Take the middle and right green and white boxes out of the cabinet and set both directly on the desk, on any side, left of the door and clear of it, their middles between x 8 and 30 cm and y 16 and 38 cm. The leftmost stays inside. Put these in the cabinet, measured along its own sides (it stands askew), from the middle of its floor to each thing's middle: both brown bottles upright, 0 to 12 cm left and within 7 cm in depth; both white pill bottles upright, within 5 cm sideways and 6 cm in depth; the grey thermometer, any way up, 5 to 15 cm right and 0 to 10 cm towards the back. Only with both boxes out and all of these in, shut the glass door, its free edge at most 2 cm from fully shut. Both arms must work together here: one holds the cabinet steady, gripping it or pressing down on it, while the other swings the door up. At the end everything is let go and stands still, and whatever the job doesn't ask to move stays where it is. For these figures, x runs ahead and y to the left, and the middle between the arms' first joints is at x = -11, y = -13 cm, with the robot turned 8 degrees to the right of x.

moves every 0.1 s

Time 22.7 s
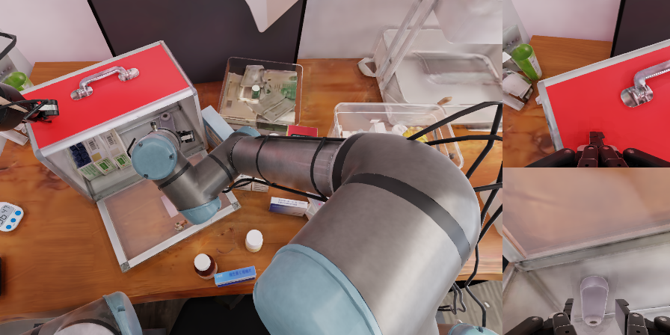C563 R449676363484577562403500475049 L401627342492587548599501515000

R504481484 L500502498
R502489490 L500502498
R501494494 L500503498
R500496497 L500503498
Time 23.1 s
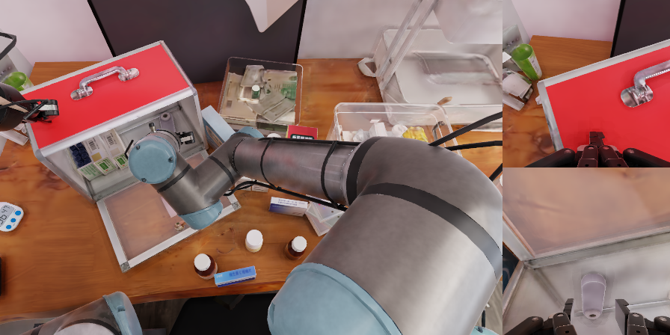C563 R449672360484577562403500475049 L401627342492587548599501515000

L500503498
L500503498
R499502501 L500503498
R499502502 L500503498
R499502502 L500503498
R499502502 L500502498
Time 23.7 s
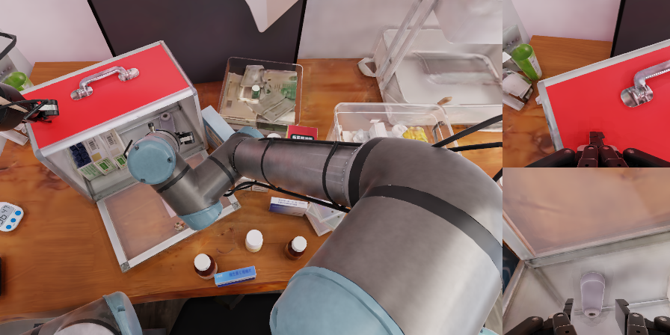C563 R449671359484577562403500475049 L401627342492587548599501515000

R500502501 L500502498
L500503498
L500503498
R486500487501493501500 L500503498
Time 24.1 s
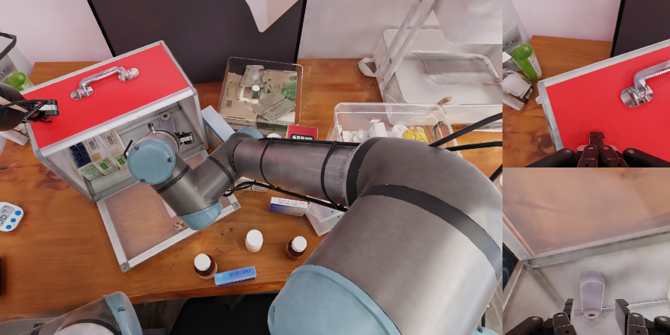C563 R449672359484577562403500474049 L401627342492587548599501515000

R457499456504479502500 L500503498
R430498423507465504500 L500503498
R424497412508461504500 L500503498
R439497427507469503500 L500503498
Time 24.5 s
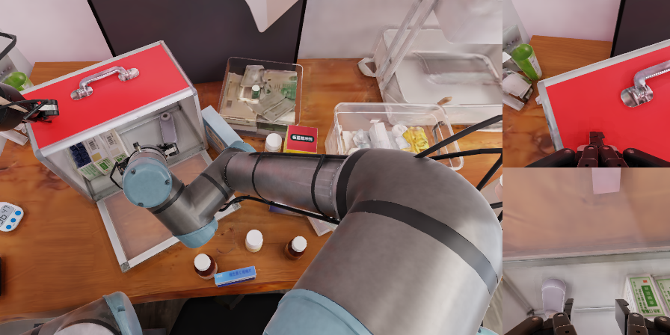C563 R436671346468573560411499454049 L401627342492587548599501515000

R460498450505479502500 L500503498
R479499471503488501500 L500502498
R490500485501494501500 L500502498
R496500492501497500500 L500503498
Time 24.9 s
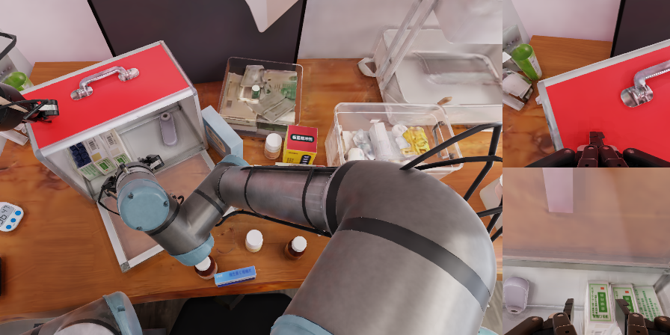C563 R428671338459571558418500442049 L401627342492587548599501515000

R498500495 L500503498
R499500497 L500503498
L500503498
L500503498
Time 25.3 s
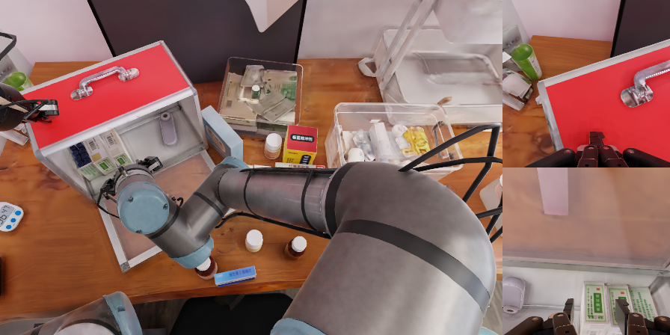C563 R428671336458571557419500441049 L401627342492587548599501515000

L500503498
L500502498
L500502498
R498502505499500500509 L500503498
R495505509499500500509 L500503498
R492507513500500500509 L500503498
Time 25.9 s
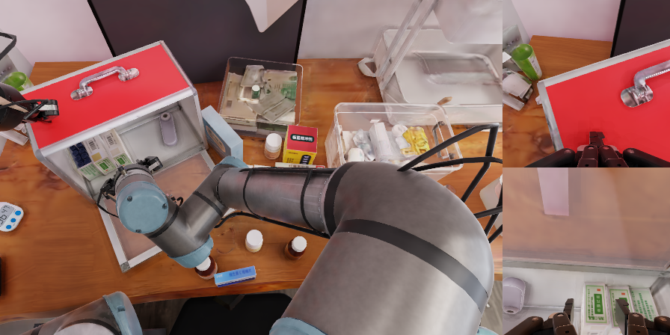C563 R428672337459571557419500441053 L401627342492587548599501515000

R490508516500500501509 L500503498
R488509518 L500503498
R488509518 L500503498
R487509519 L500502498
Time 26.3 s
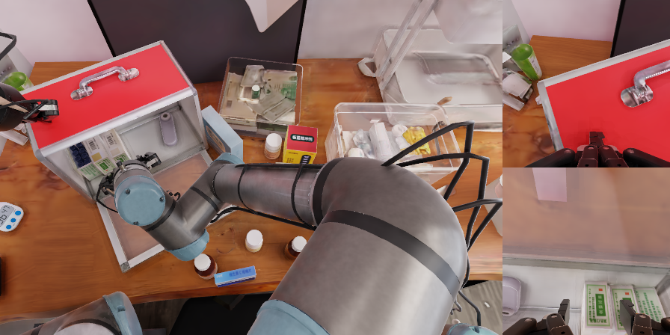C563 R425674341459571557419500441058 L401627342492587548599501515000

R487510518 L500503498
R488510518 L500503498
R488511517 L500503498
R490509515 L500503498
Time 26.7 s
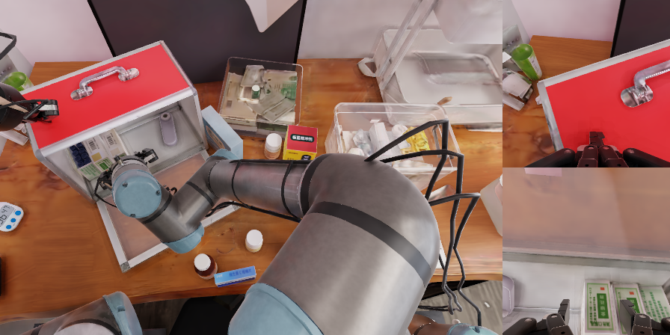C563 R422676345458571557419500442058 L401627342492587548599501515000

R491508513 L500503498
R494505509 L500503498
R496503506 L500502498
R500502506500497500500 L500503498
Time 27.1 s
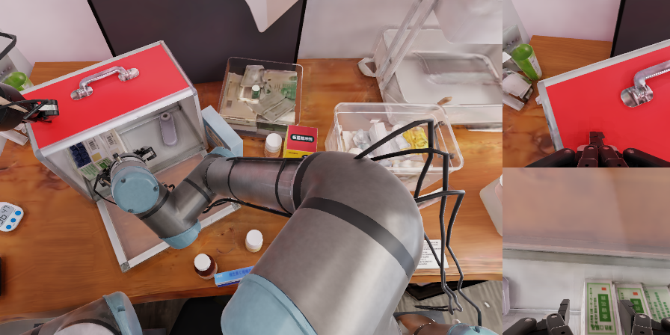C563 R421678347458571557419500441058 L401627342492587548599501515000

R504501507500495500500 L500503498
R507500509500493500500 L500503498
R510500509500491500500 L500503498
R511498510500491500500 L500502498
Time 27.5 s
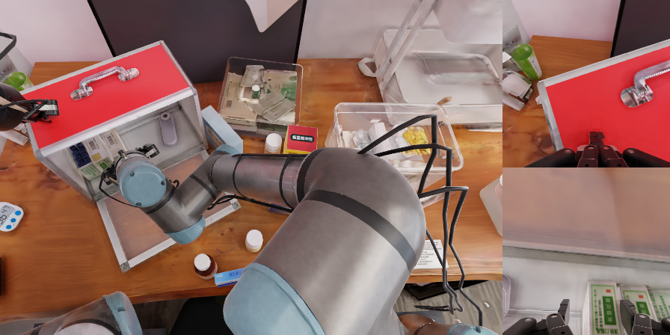C563 R422679349456571555422500437058 L401627342492587548599501515000

R511497510500490500500 L500503498
R509497508500493500500 L500503498
R506497506500495500500 L500503498
R501497506500497501500 L500503498
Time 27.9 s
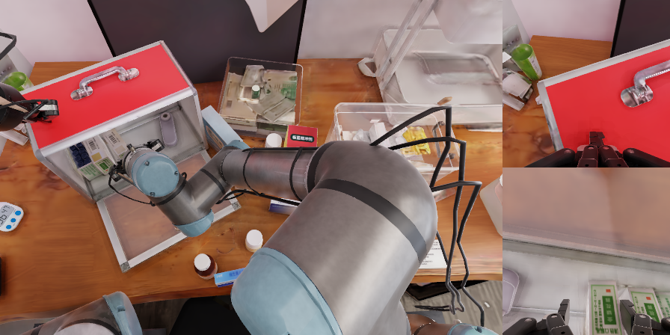C563 R424679351453571552426500433058 L401627342492587548599501515000

R497497507 L500503498
R493497509 L500503498
R491496510 L500502498
R490498511 L500502498
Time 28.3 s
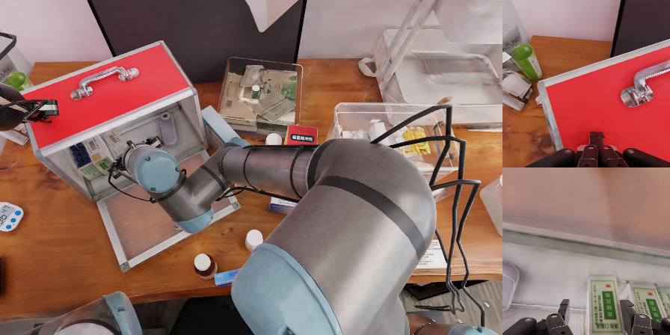C563 R423678352452571551427499432058 L401627342492587548599501515000

R489498511 L500503498
R491498509 L500503498
R494499506 L500503498
R496499504500500500460 L500503498
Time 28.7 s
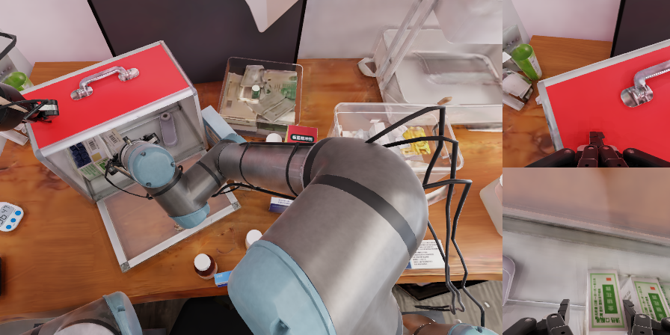C563 R421678354452571551427499432058 L401627342492587548599501515000

R498500502500500500460 L500503498
R499500502500500500460 L500503498
L500502498
R500500501500500500460 L500503498
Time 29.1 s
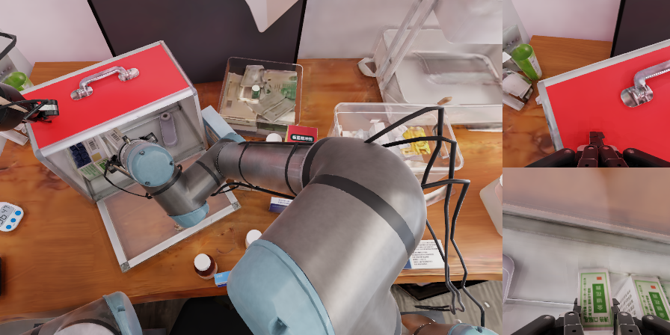C563 R421677354452571551427499432031 L401627342492587548599501515000

R500500501500500500470 L500503498
R506492494500500500470 L500503498
R513483487500500500470 L500503498
R519475480 L500503498
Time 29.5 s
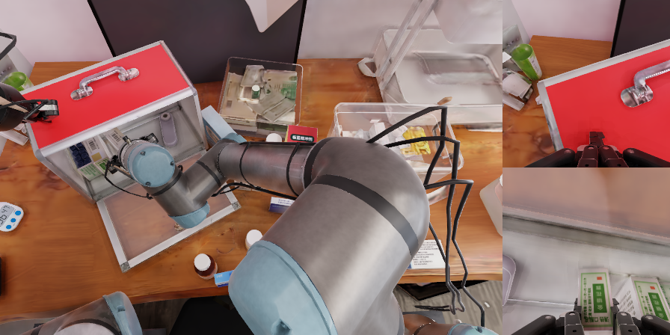C563 R422677353452571551427499432030 L401627342492587548599501515000

R523467475501498500490 L500502498
R526461467501495500490 L500502498
R528457460501492500490 L500503498
R531452452500489500490 L500503498
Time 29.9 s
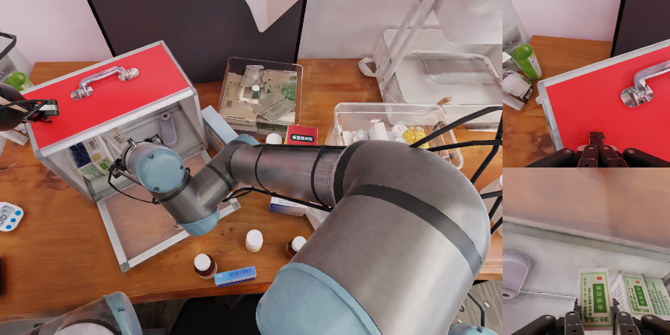C563 R428668346450571550429500430030 L401627342492587548599501515000

R533448446500486501490 L500503498
R536446442500484500490 L500503498
R536445440500482500490 L500503498
R537445438500482500490 L500502498
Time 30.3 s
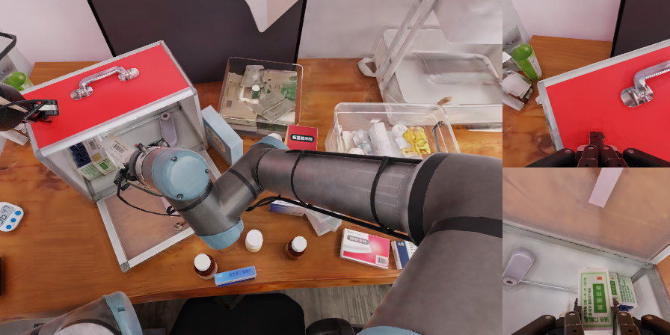C563 R436656333445571543438500421030 L401627342492587548599501515000

R537445438500481500490 L500502498
R534450443500483501490 L500503498
R531455449500485501490 L500503498
R522467463500489501490 L500503498
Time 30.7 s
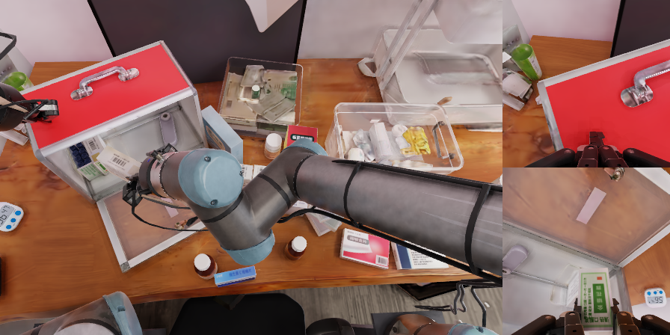C563 R444644320439571535450500413030 L401627342492587548599501515000

R514478476500493501490 L500503498
R508488486501496500490 L500503498
R504493493 L500502498
R502496496 L500503498
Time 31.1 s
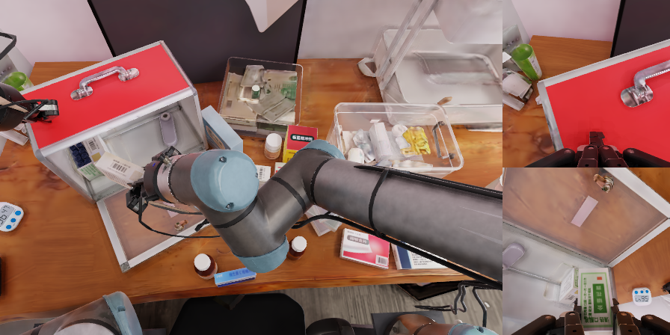C563 R446640315437571532454500411030 L401627342492587548599501515000

R501498497 L500503498
R501499498 L500503498
L500503498
L500503498
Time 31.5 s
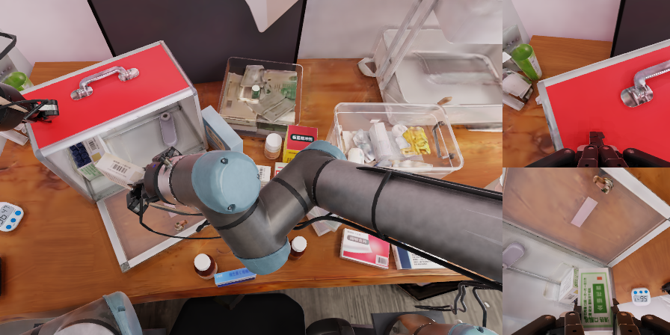C563 R446640315437571532455500411030 L401627342492587548599501515000

L500503498
R488505497500496500490 L500502498
R459520487499486499490 L500502498
R421542470499473499490 L500503498
R387566449499461499490 L500503498
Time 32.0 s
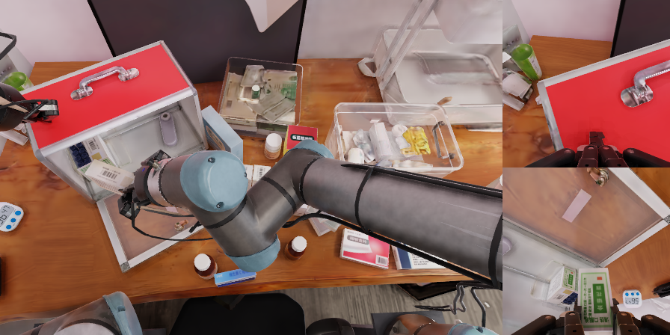C563 R438644312435571526464500407030 L401627342492587548599501515000

R403559454499466499490 L500503498
R395573439499461500490 L500503498
R425556453500472500490 L500503498
R426562446500470501490 L500503498
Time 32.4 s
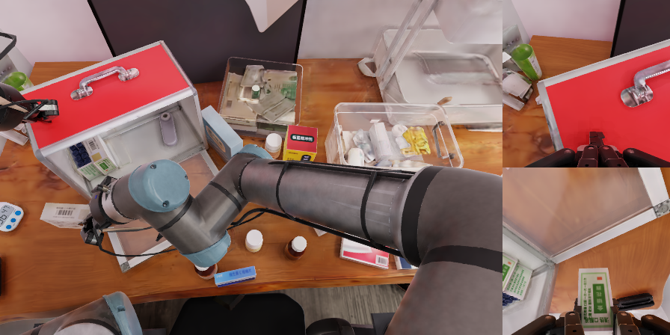C563 R414659300430572505493500400030 L401627342492587548599501515000

R439555451500475501490 L500502498
R456542463499481501490 L500502498
R471528475499488501490 L500503498
R484516486499493501490 L500503498
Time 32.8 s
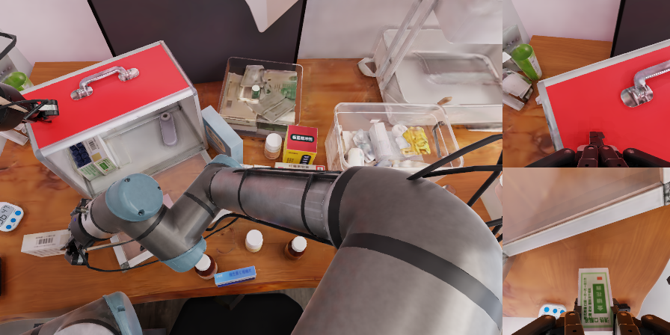C563 R402669290430571493510500401030 L401627342492587548599501515000

R492509493499497500490 L500503498
R496505497 L500503498
R498503499 L500503498
R499502500 L500503498
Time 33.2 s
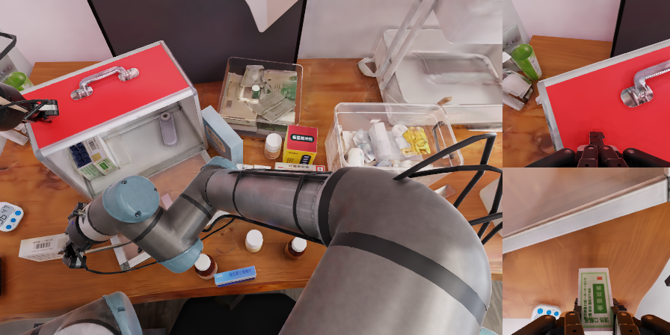C563 R401671289430571491512500401030 L401627342492587548599501515000

L500502498
L500502498
L500503498
L500503498
L500503498
R500502506 L500503498
R499505510 L500503498
R499507515 L500502498
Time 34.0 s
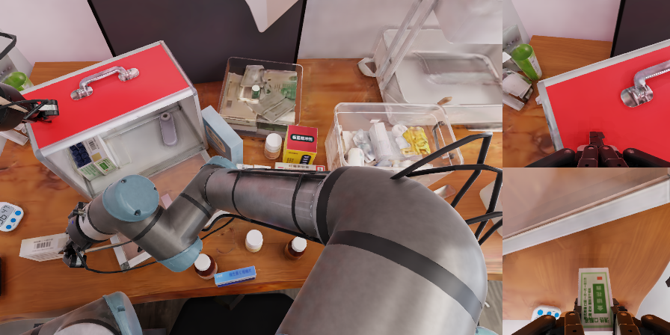C563 R400671290430571491512499401030 L401627342492587548599501515000

R498510518 L500503498
R498511520 L500503498
R498512520 L500503498
R498514516 L500503498
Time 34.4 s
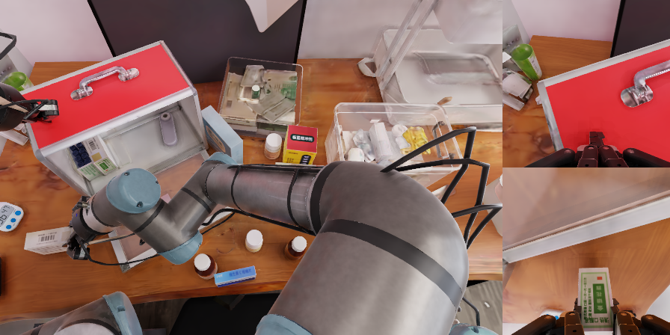C563 R400674294430571491512499401030 L401627342492587548599501515000

R499516512 L500503498
R499515508 L500502498
R499513505 L500502498
R499509503 L500503498
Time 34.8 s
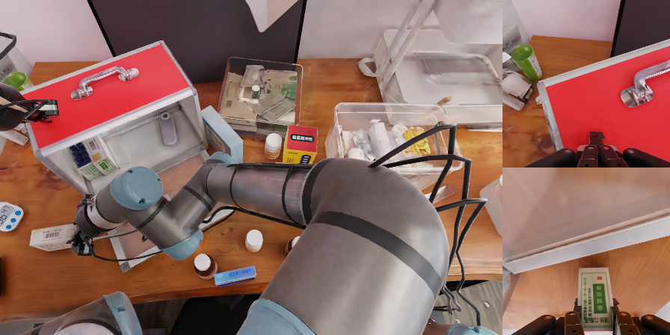C563 R400677296430571491512499401030 L401627342492587548599501515000

R500505502 L500503498
R500503501501500501517 L500503498
R500501501501500501517 L500503498
R500501500501500500517 L500503498
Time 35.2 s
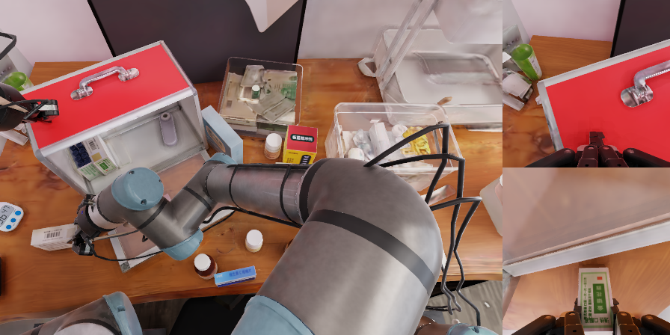C563 R400678296430571491512500401032 L401627342492587548599501515000

R501501500500500500517 L500503498
R512490501500500500512 L500502498
R523478503 L500503498
R536464505 L500503498
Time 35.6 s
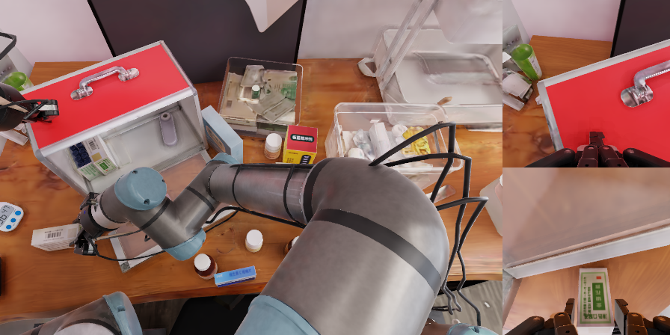C563 R402677297430571492512500401047 L401627342492587548599501515000

R545452506 L500503498
R547450506 L500503498
R547450505 L500503498
R535462503 L500502498
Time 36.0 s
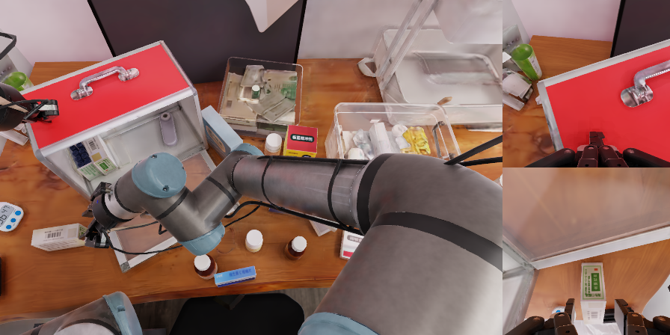C563 R413666298430571492512500401047 L401627342492587548599501515000

R524474502 L500502498
R513485501 L500503498
R507492500 L500503498
R503495500 L500503498
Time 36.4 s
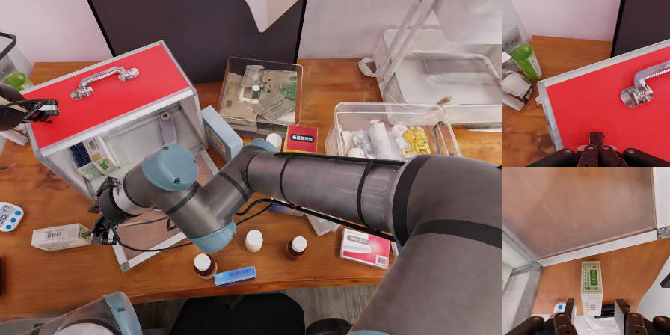C563 R417662299430571492512500401047 L401627342492587548599501515000

R501496500 L500503498
R501497500 L500503498
L500502498
L500503498
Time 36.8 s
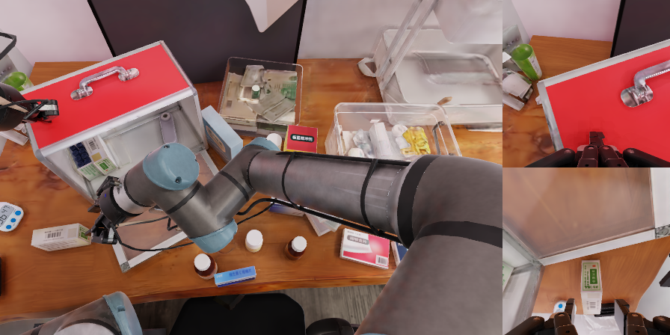C563 R417661299430571492512500401047 L401627342492587548599501515000

L500503498
R499502502500502499500 L500503498
R498507509500506497500 L500503498
R497513520500514495500 L500502498
R495519533500522494500 L500503498
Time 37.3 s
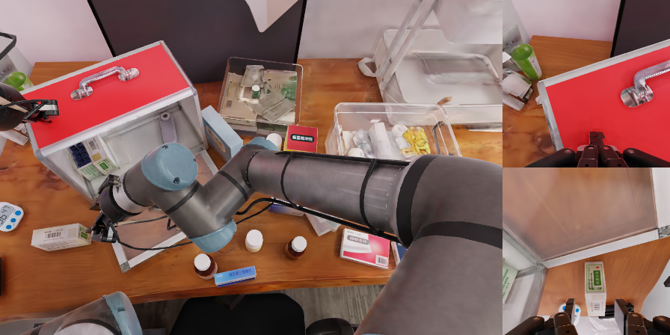C563 R417662301431572495507500400047 L401627342492587548599501515000

R495524545500531493500 L500502498
R495526555500539494500 L500503498
R497525562501545495500 L500503498
R499522565501549498500 L500503498
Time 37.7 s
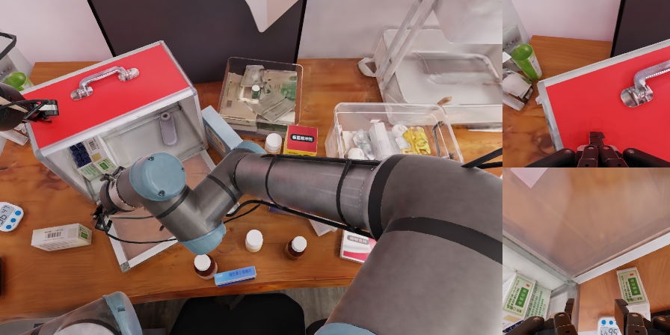C563 R417667313436576515478500403047 L401627342492587548599501515000

R501517564502550501500 L500503498
R503512560503549504500 L500503498
R505508553504544506500 L500503498
R505504544504538507500 L500502498
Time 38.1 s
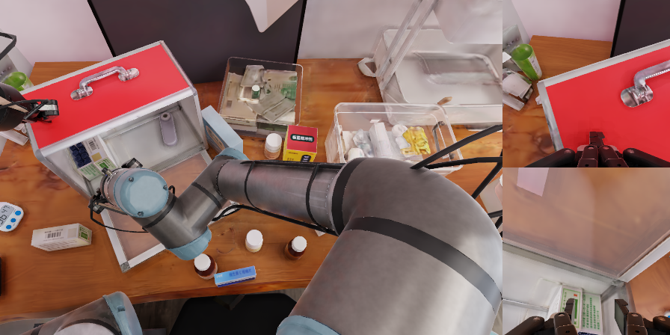C563 R418671328446574540441501419047 L401627342492587548599501515000

R504502532503528506500 L500502498
R503501520502518505500 L500503498
R501501511501511503500 L500503498
R500501505501506502500 L500503498
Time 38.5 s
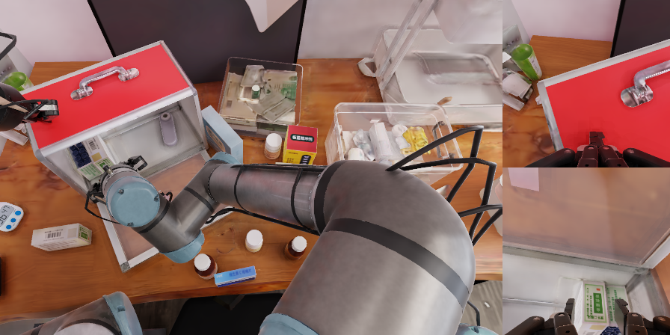C563 R419671334452571551427500432047 L401627342492587548599501515000

R500502502 L500503498
R499502501 L500503498
L500503498
L500503498
